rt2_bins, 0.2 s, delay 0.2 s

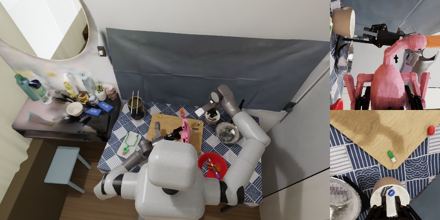R 557 -244 122, 8 3 -100, 82 56 9, 16. L 397 -76 169, 44 -88 16, 9 22 97, 62. Camera -181 10 1243, 56 4 -83, 7 -100 0

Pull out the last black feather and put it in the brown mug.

0 107 152 142 157 151 116 193 138 129 124 133 125 135 178
